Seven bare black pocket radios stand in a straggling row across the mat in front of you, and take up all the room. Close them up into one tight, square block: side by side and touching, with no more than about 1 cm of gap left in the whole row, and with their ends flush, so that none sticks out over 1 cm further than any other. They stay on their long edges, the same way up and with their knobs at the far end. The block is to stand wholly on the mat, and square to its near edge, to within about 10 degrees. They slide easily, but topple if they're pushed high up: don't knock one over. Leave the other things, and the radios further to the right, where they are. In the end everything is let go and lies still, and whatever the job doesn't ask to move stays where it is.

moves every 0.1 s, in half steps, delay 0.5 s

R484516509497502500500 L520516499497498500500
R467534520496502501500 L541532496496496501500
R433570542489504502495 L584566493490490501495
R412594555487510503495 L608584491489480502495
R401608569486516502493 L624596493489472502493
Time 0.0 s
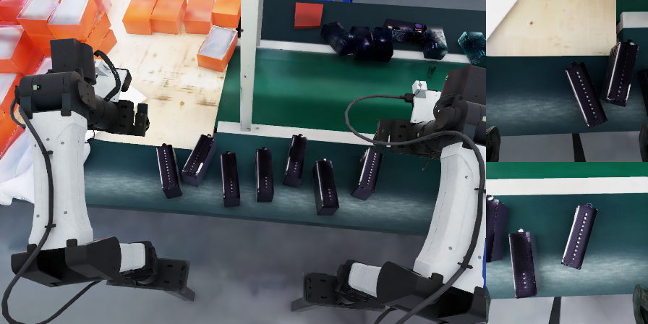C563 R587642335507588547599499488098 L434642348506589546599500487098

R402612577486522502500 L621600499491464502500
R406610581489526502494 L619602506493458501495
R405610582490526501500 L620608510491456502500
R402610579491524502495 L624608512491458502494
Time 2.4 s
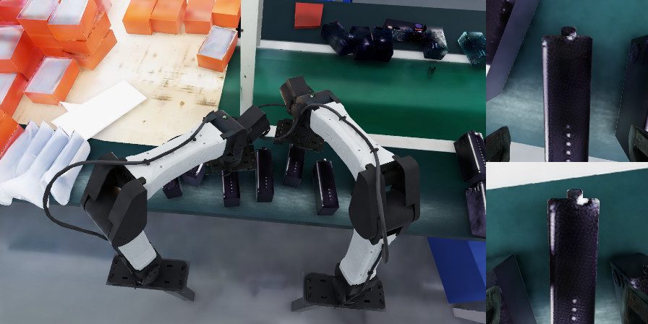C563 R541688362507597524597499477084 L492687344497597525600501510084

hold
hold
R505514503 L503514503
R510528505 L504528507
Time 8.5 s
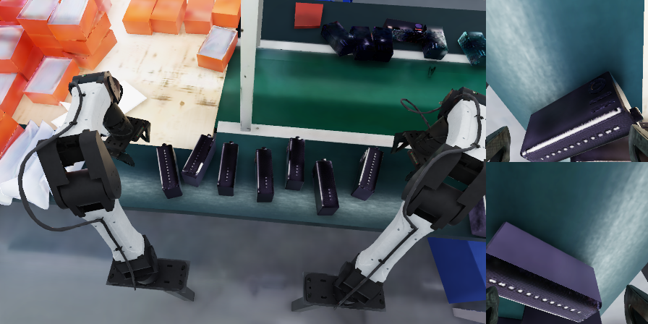C563 R614691346482598496519499402086 L427689356516598493538500592084

R470600508504518547500 L535598504496482453500
R458588515508510540500 L548588506502490459500
R442552521511504525500 L565552508508496472500
R433524523513502512500 L573524508511500482500
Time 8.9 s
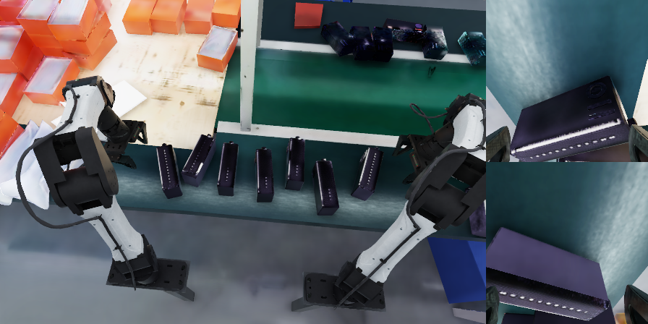C563 R615693344474597498507500400086 L426692356525597493525500597084

R424506526512500505500 L585506506511500491500
R421490528513500500500 L588498504509498495500
R421478531513500497500 L589488502510496496500
R420476527511502498500 L586484502509494495500
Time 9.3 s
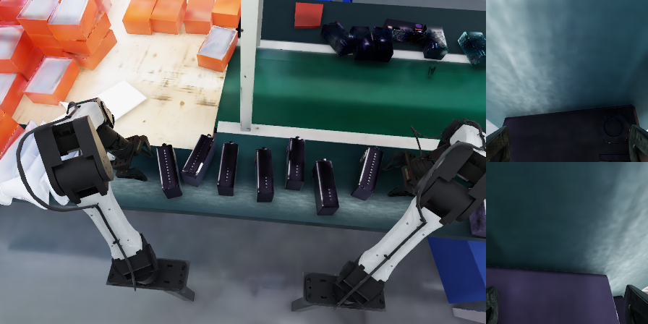C563 R610710341449586499491494401086 L430708353549587491511505599084

R417482524510504499500 L587486499506494495500
R418484521508504501500 L591488495505494493500
R415484521507504502500 L595488494503494492500
R416484522508504503500 L595486494503494492500
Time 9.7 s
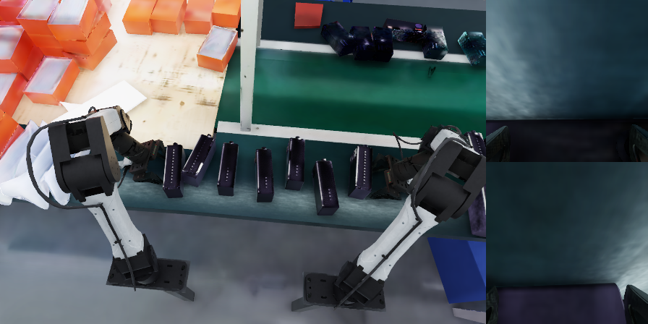C563 R599715342445583499493494400086 L442712353552585491513503599084

R415484521508504503500 L597486493502494490500
R412484521508506503500 L598486492504494489500
R406480520508506506500 L601484492504496489500
R404480520507504508500 L604482492504498486500
